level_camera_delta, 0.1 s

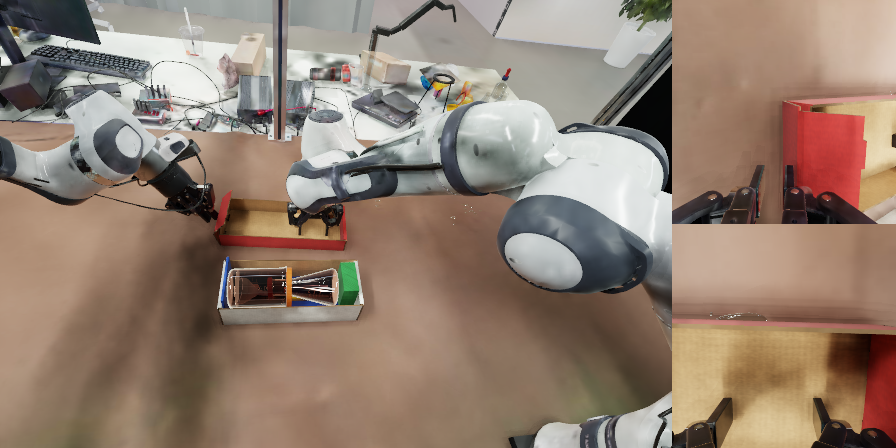R 29 707 560, 1 100 -3, 100 -1 7, 67. L -239 675 560, 50 86 1, 86 -50 3, 19. Camera 717, 10 76 64, 99 -13 0

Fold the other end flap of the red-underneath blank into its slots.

R494528509503501500501 L504499498500498501501
